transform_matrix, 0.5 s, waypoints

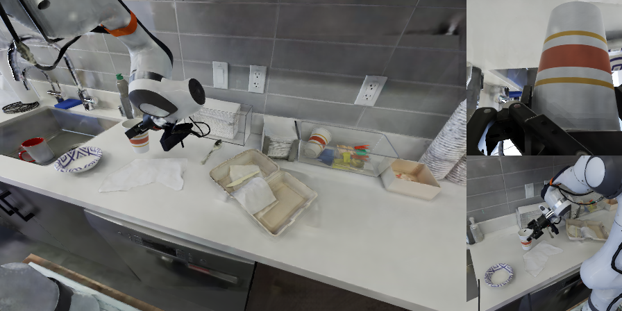R 496 150 311, 10 82 -57, -99 14 2, 79. Camera 29 -363 682, 75 23 -62, 31 -95 3
matrix: -0.092 -0.990 0.102 0.496 -0.562 0.137 0.816 0.150 -0.822 0.018 -0.569 0.311; gripper: 0.079

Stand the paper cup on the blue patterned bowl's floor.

matrix: 0.096 -0.994 -0.045 0.420 -0.563 -0.092 0.821 0.292 -0.821 -0.053 -0.569 0.316
